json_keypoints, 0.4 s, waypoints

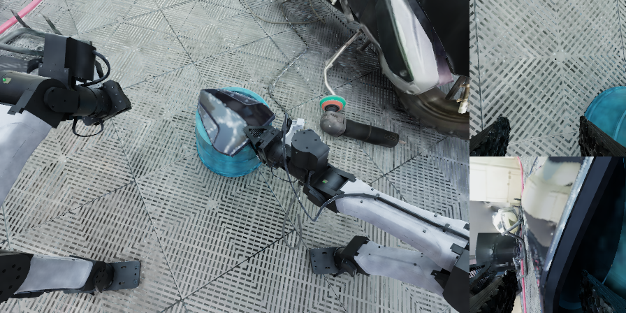R 335 -77 211, 72 62 -32, -15 -31 -94, 46. L 407 263 261, 54 -3 -84, 32 -92 23, 51. Camera 50 6 744, 39 -6 -92, -6 -100 4
{"right": {"points": [249.6, -151.7, 249.5, 340.5, -66.9, 242.4, 330.5, -87.2, 180.3]}, "left": {"points": [342.3, 266.5, 362.0, 417.7, 230.5, 269.0, 395.4, 295.4, 252.5]}}

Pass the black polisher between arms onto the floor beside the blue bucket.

{"right": {"points": [202.4, -214.2, 266.1, 302.5, -139.2, 255.4, 284.2, -160.4, 187.4]}, "left": {"points": [342.3, 266.5, 362.1, 417.9, 230.1, 269.1, 395.2, 295.8, 252.4]}}
